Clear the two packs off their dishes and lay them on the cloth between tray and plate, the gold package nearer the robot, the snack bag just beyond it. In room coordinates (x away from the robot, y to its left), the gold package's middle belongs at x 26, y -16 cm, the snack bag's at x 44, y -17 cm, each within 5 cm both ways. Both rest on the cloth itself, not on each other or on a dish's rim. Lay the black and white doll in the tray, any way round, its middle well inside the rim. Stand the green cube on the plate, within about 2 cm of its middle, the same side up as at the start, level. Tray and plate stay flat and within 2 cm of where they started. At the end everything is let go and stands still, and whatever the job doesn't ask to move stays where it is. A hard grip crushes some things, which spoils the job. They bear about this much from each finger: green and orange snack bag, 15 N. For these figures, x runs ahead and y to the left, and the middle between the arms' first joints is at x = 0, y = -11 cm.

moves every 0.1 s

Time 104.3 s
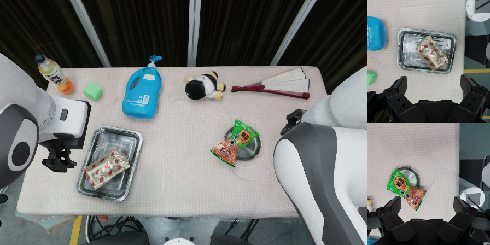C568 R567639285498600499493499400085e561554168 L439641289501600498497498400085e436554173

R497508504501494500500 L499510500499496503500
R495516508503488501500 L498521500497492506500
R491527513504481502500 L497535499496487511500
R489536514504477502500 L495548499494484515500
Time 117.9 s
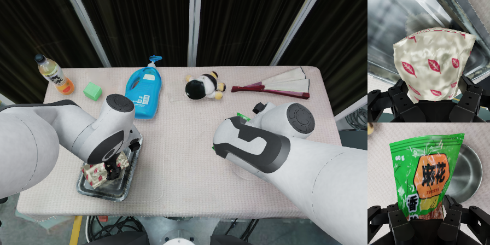C568 R551693308482597514579523444055e559549224 L437701286465588468557493418076e439551237

L501474496
L501476495
L501478495
L502479495
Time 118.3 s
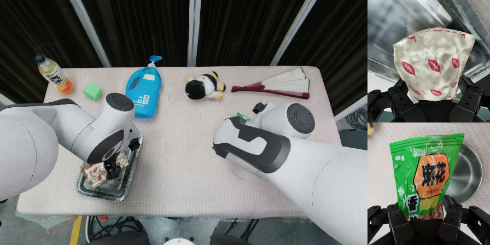C568 R551693309482597514579523444055e559549224 L437700286465588468556493418076e440551236

L502479495
L501479497
L499482500
L497486503503501501490
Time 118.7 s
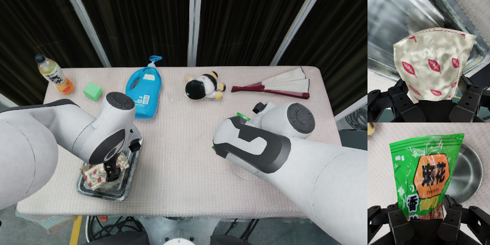C568 R551693309482597514579523444055e559548224 L438697284465587467555491417076e440550233

L497490504
L498495503
L499499502
L500502502
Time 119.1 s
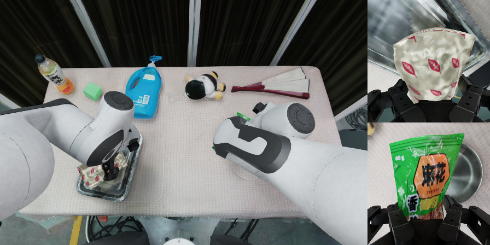C568 R551693309482597514579523444055e559548224 L438694285464588469555494417076e441548229

L501504501
L501504501
L501504501
L501504501
L501504502
L501504502
L501504502
L501504502
L501503502
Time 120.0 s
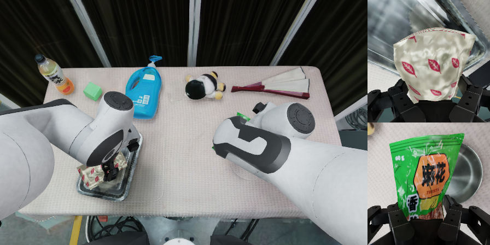C568 R551693309482597514579523444055e559548224 L437695285464588469555493417076e441549229

L501502503
L501501504
L501500504
L501500503
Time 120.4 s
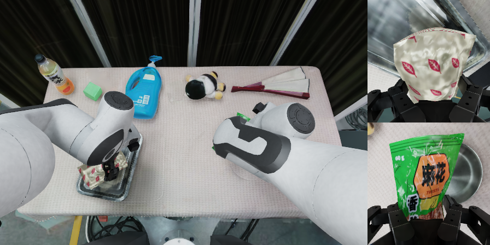C568 R551693309482597514579523444055e559548224 L438695285464588468555493417076e441549230

hold
hold
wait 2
R506495506 L511499498
R511491513 L522498496
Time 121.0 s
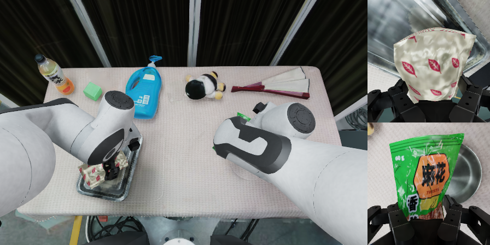C568 R552693309482597514580523444055e560548224 L439695285464588469555493417076e441549230

R518485521 L536497493
R522480528 L546496490
R523478531 L549495489
R524478534 L549493487
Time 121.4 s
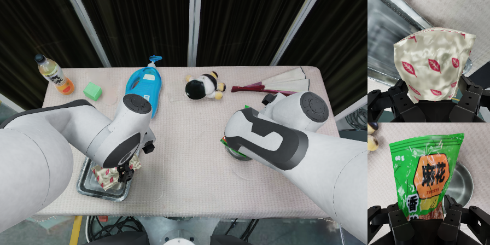C568 R557689314483597515580523444055e562548223 L449695284465589470554493416076e443549230

R524478534 L548493487
R524479535 L548493487499498501490
R518485527 L534495490
R519486528 L535495489
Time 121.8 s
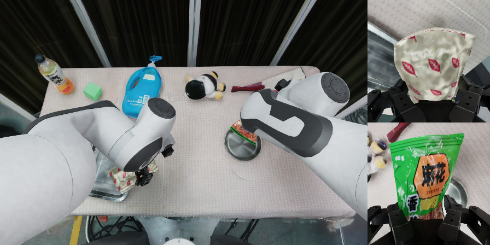C568 R564682322482597516579524444055e563548223 L463693281465589471553494416076e446549229

R521487529 L537495489499497501490
R524486533 L543495487499497501490
R521491529 L535495489
R521494529 L536495488
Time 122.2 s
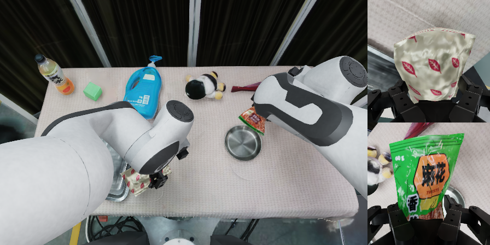C568 R570675328480597517578526443055e565548223 L475692279465589472554494416076e449550230

R520496529498498498500 L538495488498498502490
R522496531498498498500 L543494487498498502490
R518499527498497498500 L535495489498498502490
R515501524498497498500 L537496488
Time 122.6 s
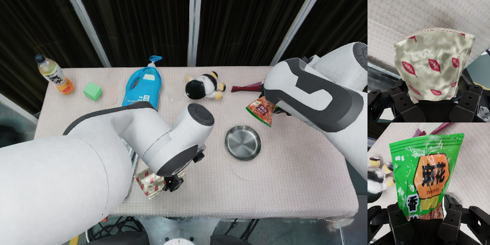C568 R575671334481597517577526442055e564549226 L487691277465589472554495416076e451551232

R512502521498496498500 L539496488498498502490
R511502520498496498500 L543495487499498501490
R509503518498496498500 L535495488
R507505515498497498500 L536497487498498502490
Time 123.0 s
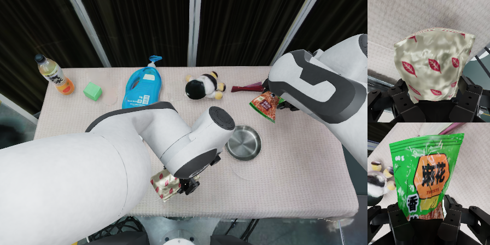C568 R578669336481597517577525442055e564549228 L498691275465590473553495416076e454552235

R505507512498497498500 L537499487498498502490
R503508510498497498500 L538501488498498502490
R503508510498497499500 L533511489498498502490
R503507510498497499500 L524519491498498503490
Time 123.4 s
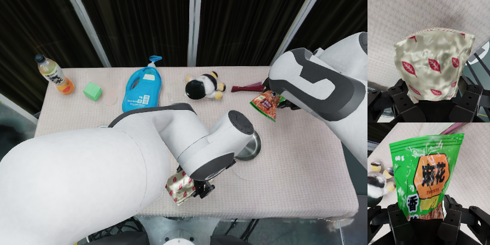C568 R578670337481597516578525442055e564550229 L509692272466590472554494416076e457555240

R503507509498497499500 L516523493498498503490
R501506508 L508520497499499503490
R499505505 L503519501
R498502502 L500517504
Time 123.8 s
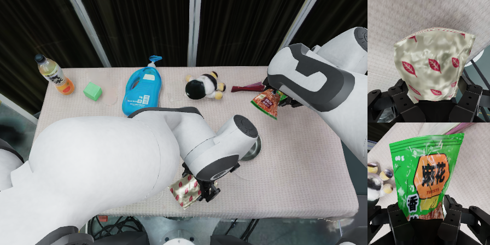C568 R580672339483598514580522444055e562551233 L512698270466589468556492417076e459559246

R497499500 L499515505503501502490
R496497499 L498511504503501502490
R496497499 L498510503503501503490
R497497498 L498509503503501503490
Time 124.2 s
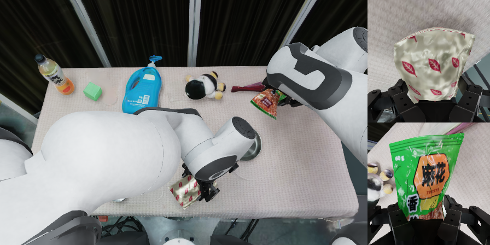C568 R579672340482598514580522444055e562552233 L512701270466589468556492417076e460560249

R497497498 L498510503503501503490
R498497498 L499511504503501502490
R498497497 L498509504502501502490
R499497497 L498506504502501502490
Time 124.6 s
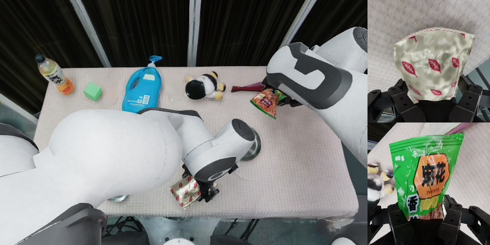C568 R579672340482597514579523443055e562552233 L513704270466589468556492417076e461561250

R499497497 L498503504503501502490
R499498497 L498501504503501502490
R499499497 L498501504503501502490
R499500497 L498500503502501502514
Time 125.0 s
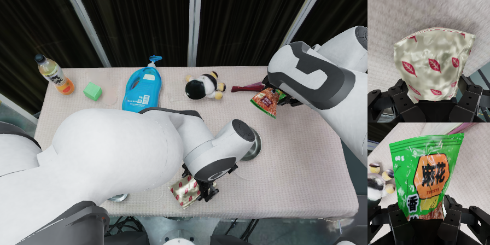C568 R579671340482597514579523444055e562551233 L512705271465589469555493417076e461562251

R499501497 L499499502502500502509
R500502497 L499499501501500501509
R500501498
L498499500
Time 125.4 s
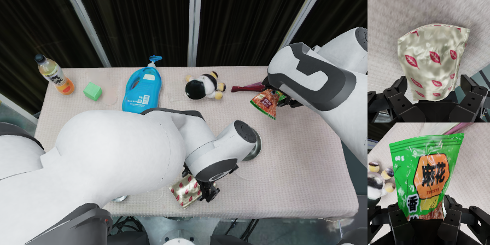C568 R578671339481597514579523443055e562551232 L513705271465589471555495417085e462562250

L498499500
L498499500
L498498499
L499498499
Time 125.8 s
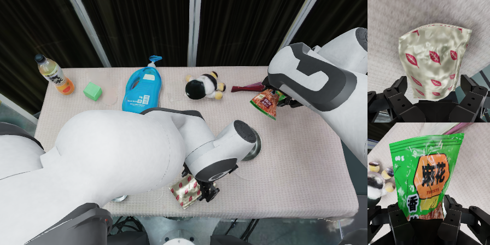C568 R578671339481597514579523443055e562551232 L512705271464589470555495417085e462562250

L499498499
L499498499
L499498499
L499498500
L499499500
hold
L504488503
L508478507
L509466515500503498500
L508457520500506496500
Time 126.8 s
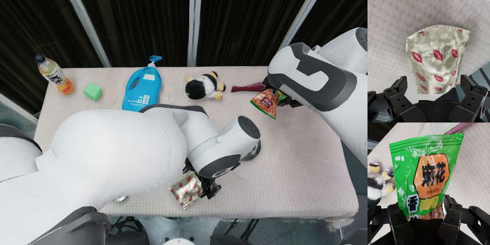C568 R579671339481597514579523443055e562551232 L513700274463589472554496416085e461561249

L506460518500507495500
L491469520499508494500
L479480521499509494500
L469489523498509493500
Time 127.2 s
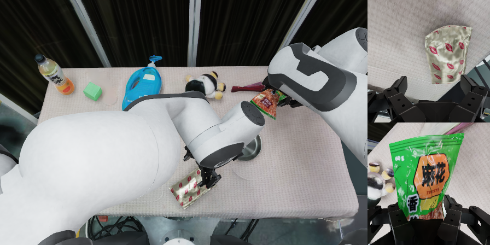C568 R579671339481597514579523443055e562551232 L513691281464590476547496412085e459558245

L471495517498507494500
L468499518499508494500
L467500521500509493500
L464499525501511493500
